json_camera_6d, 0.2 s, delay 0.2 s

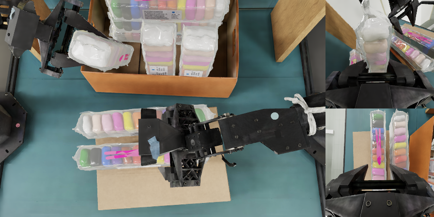R -2 89 604, -51 25 82, -5 -96 27, 64. L -123 -117 580, 91 29 29, -35 91 21, 39. Camera 795, -1 -27 -96
{"right": {"position": [-0.002, 0.089, 0.604], "rotation": [-0.860, -0.091, -0.503, -0.053, -0.963, 0.265], "gripper": 0.064}, "left": {"position": [-0.123, -0.117, 0.580], "rotation": [0.207, 0.295, -0.933, -0.355, 0.911, 0.209], "gripper": 0.039}}

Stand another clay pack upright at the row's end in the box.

{"right": {"position": [-0.002, 0.088, 0.601], "rotation": [-0.854, -0.096, -0.512, -0.052, -0.962, 0.267], "gripper": 0.064}, "left": {"position": [-0.108, -0.133, 0.615], "rotation": [0.259, 0.022, -0.966, -0.188, 0.982, -0.028], "gripper": 0.000}}
